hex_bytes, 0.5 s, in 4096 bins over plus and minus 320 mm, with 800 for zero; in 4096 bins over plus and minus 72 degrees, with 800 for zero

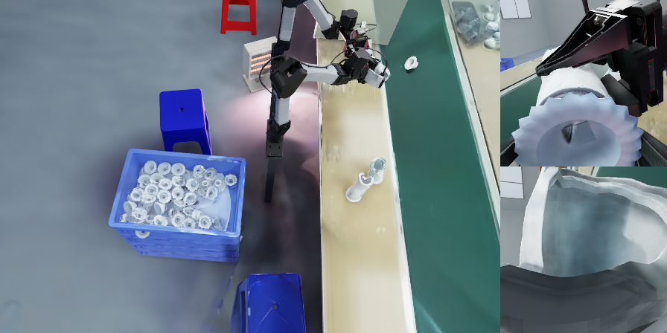R 539 1142 1071, 78 33 53, -21 94 -28, 54. L 500 1148 1135, 31 -2 -95, -95 1 -31, 69. Camera 1389, 0 89 46, 100 0 0

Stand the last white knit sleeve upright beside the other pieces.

8007FE800800800800DD47FF7FC810804802816B7A
